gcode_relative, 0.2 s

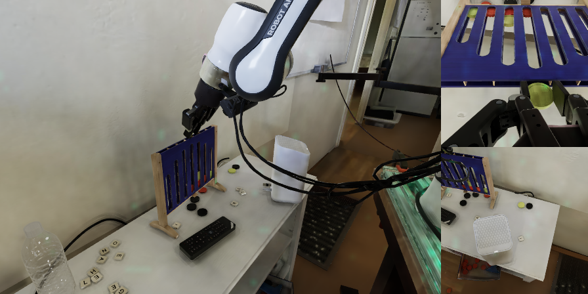R 635 -7 268, 49 -10 -87, 19 98 0, 31. Camera 336 571 515, 31 -85 -42, -94 -35 0

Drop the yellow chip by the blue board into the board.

G91 G1 X0.0 Y0.0 Z0.0 A0.0 B0.0 C0.0 S0.3
